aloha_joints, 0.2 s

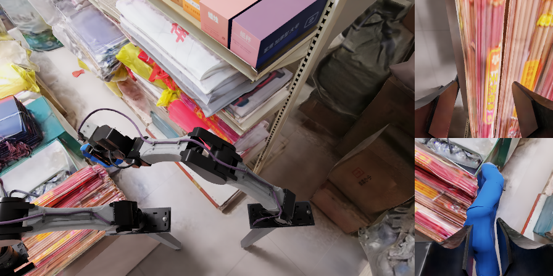R joints 69 140 105 8 1 1, 234 378 -1, 33 82 -46, 93 -37 0, 27. L joints 101 137 77 -12 -10 -26, -95 657 -180, -23 27 -94, 78 63 0, 73. Camera -151 0 795, 47 -1 -88, -4 -100 -2
[1.757, 2.384, 1.336, -0.201, -0.175, -0.461, 0.84, 1.206, 2.440, 1.828, 0.133, 0.020, 0.011, 0.31]

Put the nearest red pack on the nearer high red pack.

[1.758, 2.487, 1.377, -0.142, -0.172, -0.459, 0.85, 1.206, 2.440, 1.828, 0.133, 0.020, 0.011, 0.00]
